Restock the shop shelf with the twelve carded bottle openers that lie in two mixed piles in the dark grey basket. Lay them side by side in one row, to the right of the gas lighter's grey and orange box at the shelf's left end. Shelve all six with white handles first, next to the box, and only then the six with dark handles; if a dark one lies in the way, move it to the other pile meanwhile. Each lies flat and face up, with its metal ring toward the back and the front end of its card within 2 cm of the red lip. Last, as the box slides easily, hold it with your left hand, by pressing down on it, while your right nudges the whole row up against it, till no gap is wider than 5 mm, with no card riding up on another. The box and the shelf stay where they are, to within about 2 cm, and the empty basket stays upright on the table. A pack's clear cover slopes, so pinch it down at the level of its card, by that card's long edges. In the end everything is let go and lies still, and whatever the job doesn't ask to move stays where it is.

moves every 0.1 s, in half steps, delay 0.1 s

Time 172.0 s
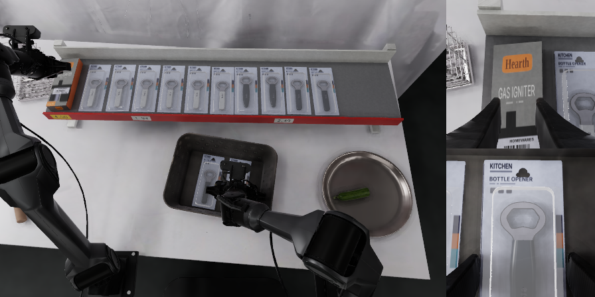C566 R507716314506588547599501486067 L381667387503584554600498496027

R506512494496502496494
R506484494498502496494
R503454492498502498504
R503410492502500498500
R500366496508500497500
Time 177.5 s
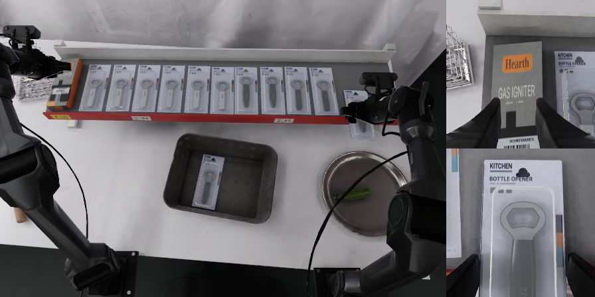C566 R594682356500592540600501497067 L381667387503584554600498496027

R497464512510498497500
R497472508508498497500
R496480504506498500500
R496490500
R496496500
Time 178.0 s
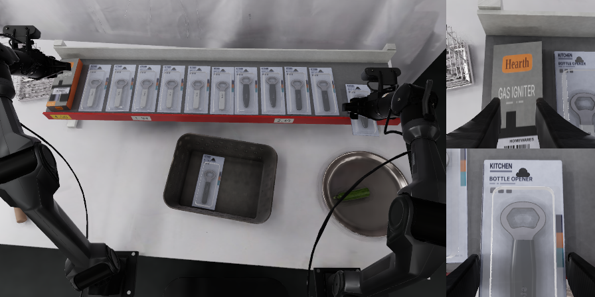C566 R594678357500590544600501497067 L381667387503584554600498496027

R498498500
hold
hold
R494502531502498500500
R491504559504496500500
R488508573504494500500
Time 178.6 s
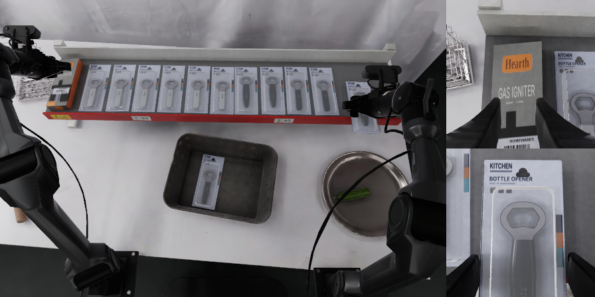C566 R593677360500589546600501498067 L381667387503584554600498496027

R487520569
R491526561
R494532545
R496536530
R499536516
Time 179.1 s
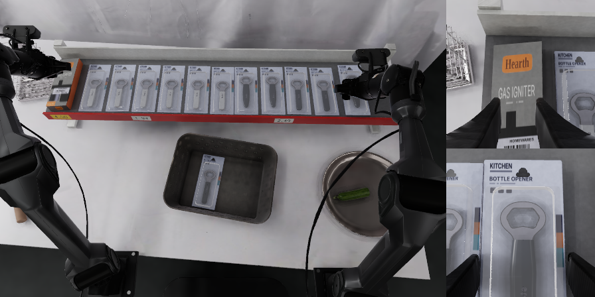C566 R591679374499587549600501502067 L381667387503584554600498496027

R501534510
R504526504
R504518504
R504514502
R504512500
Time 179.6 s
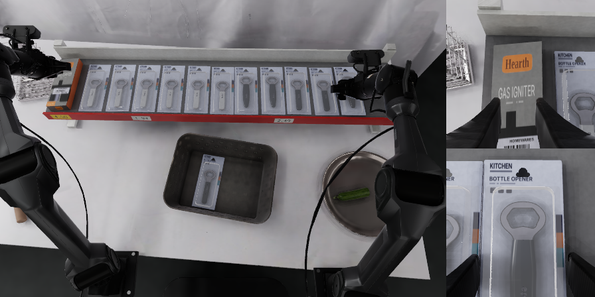C566 R590683376498588547600501502067 L381667387503584554600498496027

R504514500498502500514
R504514498498502500508
R504514498
R504514496
R502514494
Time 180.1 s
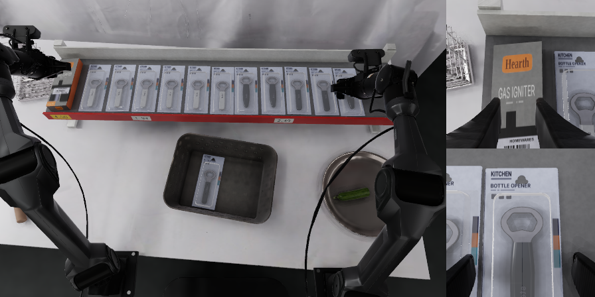C566 R590683376499587548600501501075 L381667387503584554600498496027

R502512496
R502508496
R503482492
R507460485
R489454463498502500500
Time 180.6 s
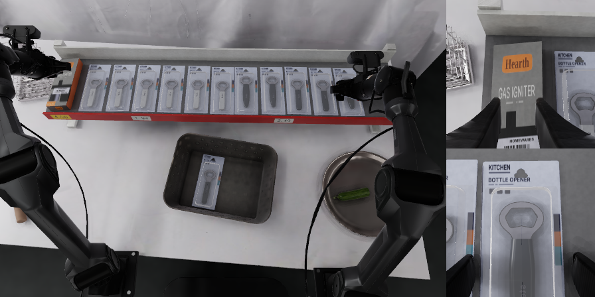C566 R590684375498589547600501501075 L381667387503584554600498496027

R473450444
R461458433
R445474434500502498500
R433480443
R430482449504504500500
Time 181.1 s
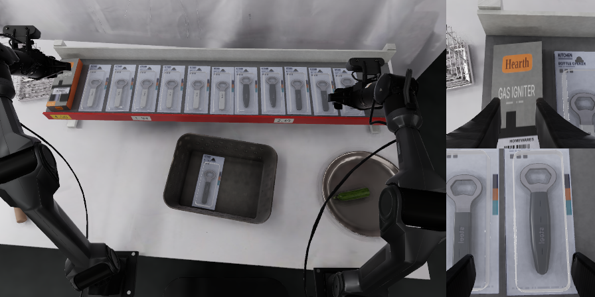C566 R584678364500589545600501499075 L381667387503584554600498496027

R428484454504504500505
R426486456504504500505
R426488458
R424488458504504500500
R425490460
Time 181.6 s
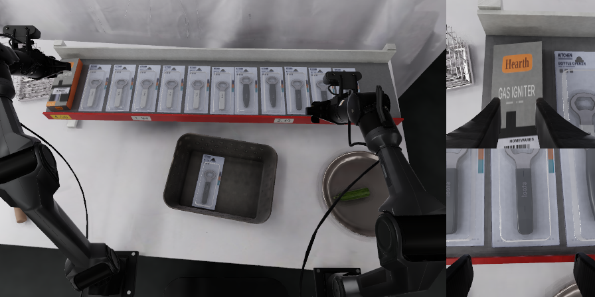C566 R568677353501590544600500497079 L381667387503584554600498496027

R425490460502506500500
R425490460502506500500
R424490458
R426492454
R428492454500506500506
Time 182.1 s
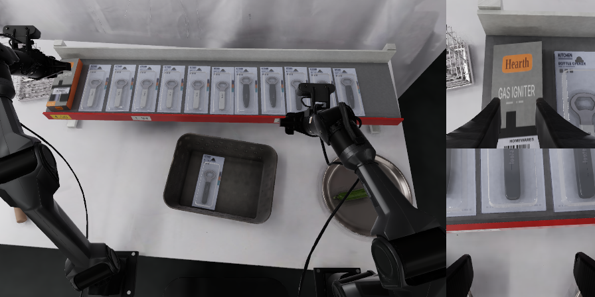C566 R553677346503589545600500495079 L381667387503584554600498496027

R428494454500506500506
R430494453500506500500
R430494451500506498500
R430494451500506498500
R430492453500506498500
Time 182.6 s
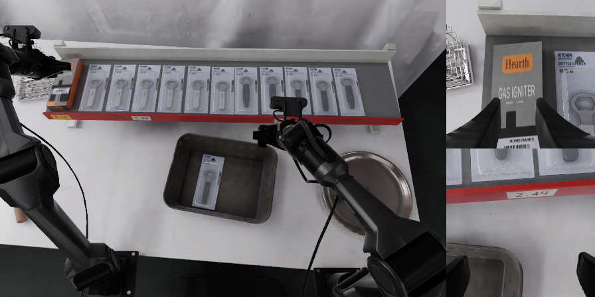C566 R535677336504589546600500492085 L381667387503584554600498496027

R430494455500506500500
R429494460500506500500
R429496460500506498500
R429502462500506498500
R429508462500506498500
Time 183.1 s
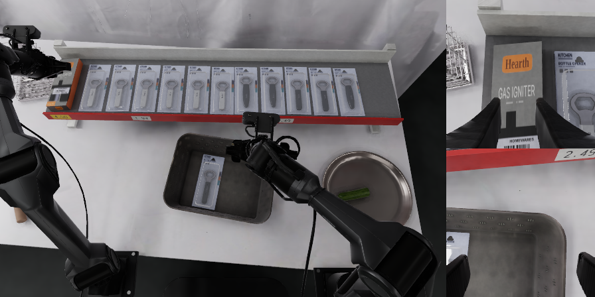C566 R519677326505589545599499490085 L381667387503584554600498496027

R429512462502506498500
R431518461502508498500
R433522463502508500500
R435526465502506500500
R439532465500506498500
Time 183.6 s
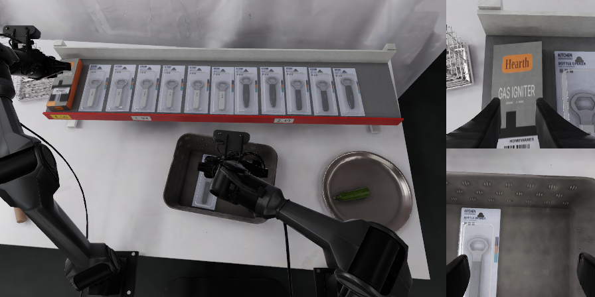C566 R505682319506589545599500488085 L381667387503584554600498496027

R439536467502506498500
R445536470502506498500
R462522481
R471518486
R475514488
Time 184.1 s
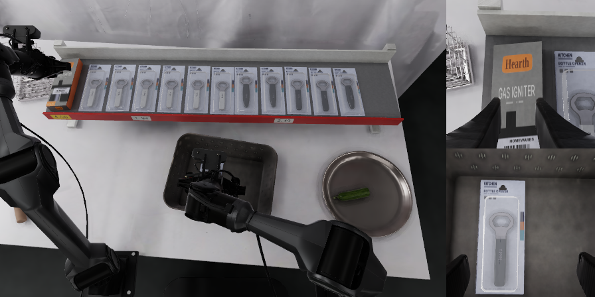C566 R492691311508589545599499485085 L381667387503584554600498496027

R477516490502504500500
R479514490
R481510491
R482506495
R482502497
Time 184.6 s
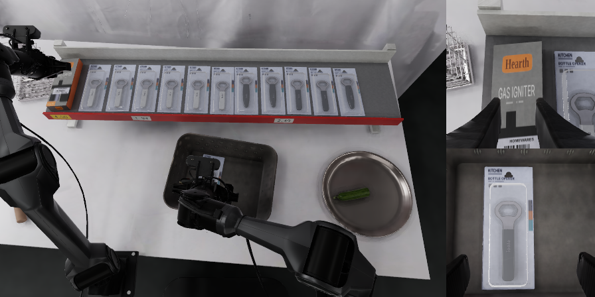C566 R488696308509589545599498483085 L381668387503584554600498496027

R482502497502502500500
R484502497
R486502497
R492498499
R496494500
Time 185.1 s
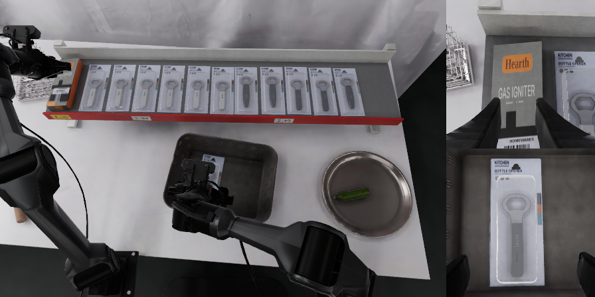C566 R485698307509589545598499483085 L381667387503584554600498496027

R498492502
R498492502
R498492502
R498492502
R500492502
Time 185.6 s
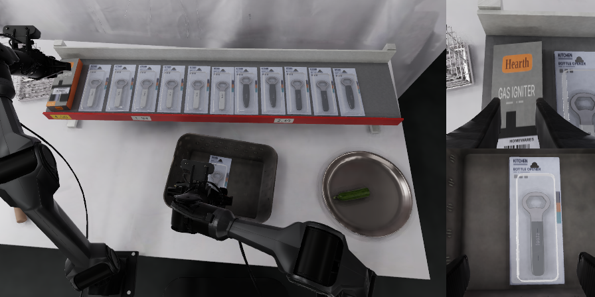C566 R485698307509589545599499483085 L381667387503584554600498496027

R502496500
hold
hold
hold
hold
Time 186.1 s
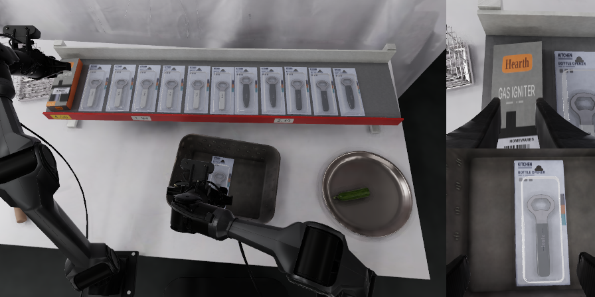C566 R485698307510589545598498482085 L381668387503584554600498496027

R515522513
R532544526
R532546524
R536552529
R537558531
R532548524
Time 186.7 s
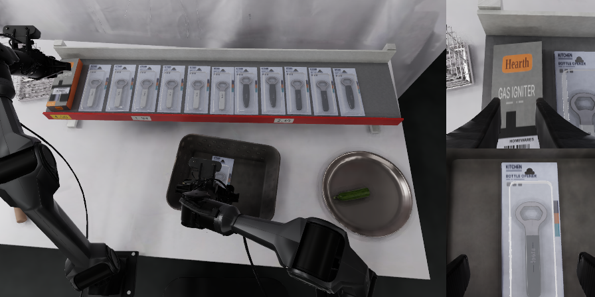C566 R490705311510588546598498482085 L381667387503584554600498496027

R520538521
R509530517
R507528511
R506530506
R506530502
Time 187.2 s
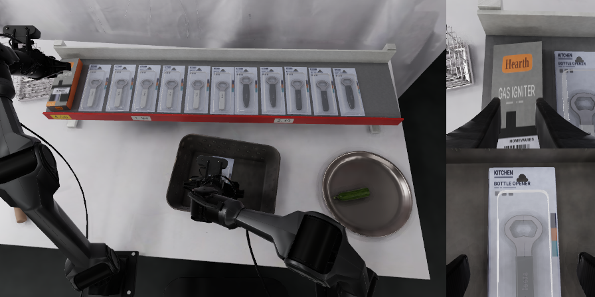C566 R493711315509588546598499483085 L381667387503584554600498496027

R506530500
R506530500
R506530500
R506530500
R506530500
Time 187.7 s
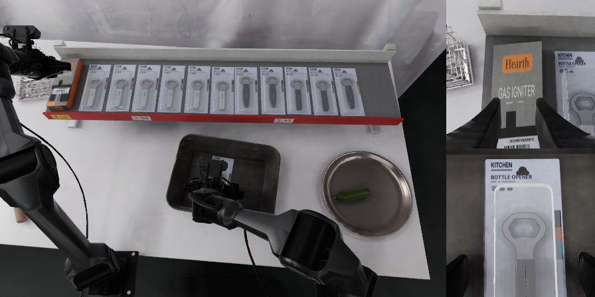C566 R493715315509588546598499482085 L381668387503584554600498496027

R506522500
R506516498
R510516497
R510516497
R510516495
R510516495
R510516495496500498494
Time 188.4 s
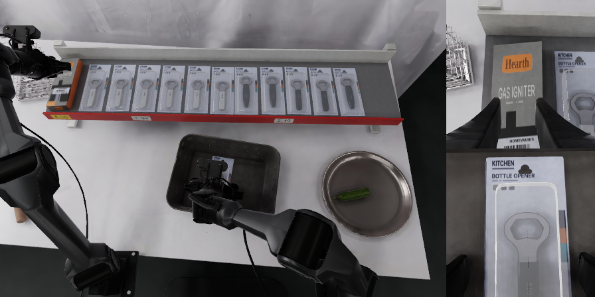C566 R492716316509588547598500482085 L381667387503584554600498496027

R510514497496502498494
R510514495498500496488
R510514495498500496488
R508512495498502496488
R506512496496502498488
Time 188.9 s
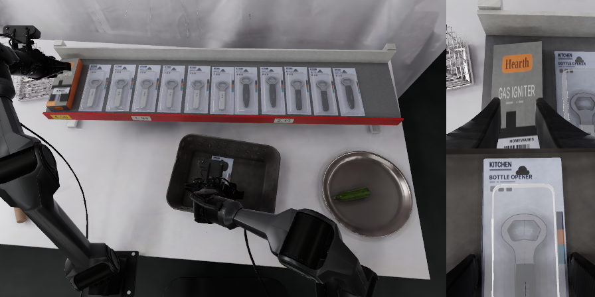C566 R493716316508588547598501483069 L381667387503584554600498496027

R506512494496502498488
R506512494498502498494
R506512496498502498494
R504468494500502498494
R503424492502500498504
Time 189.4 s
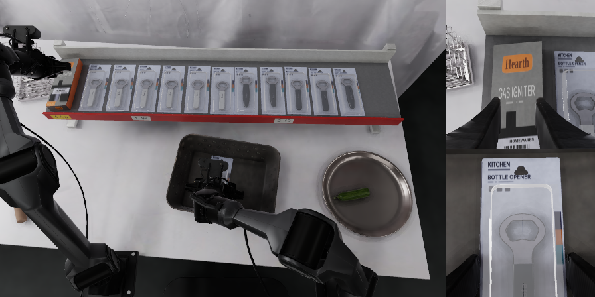C566 R493716316508588547598500483067 L381668387503584554600498496027

R503382492508500499500
R494342498518498503500
R484322505527498508500
R483316507531496510500
R501318512533494507500
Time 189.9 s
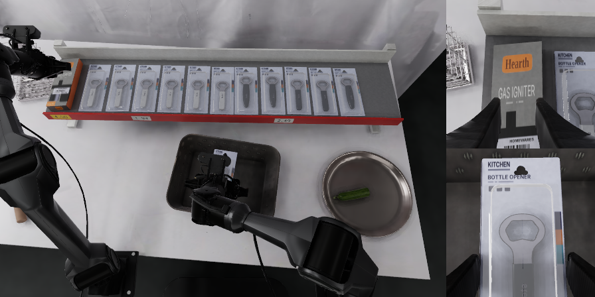C566 R495698314511585551598498482067 L381668387503584554600498496027

R517320515533494507500
R554340524529496506500
R583358530526498504500
R595398531518498503500
R595432529512498501500
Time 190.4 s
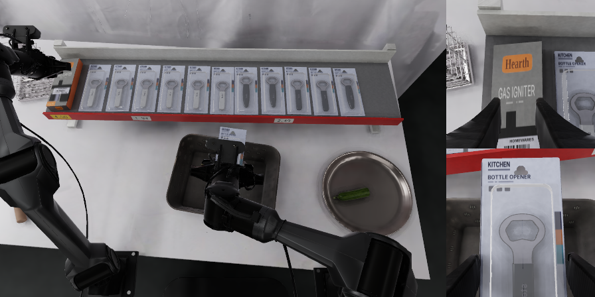C566 R504672318508576564599502486067 L381668387503584554600498496027

R586452525508498503500
R556460520508496505500
R554464518506494506500
R560468519502494506500
R572470522500494506500
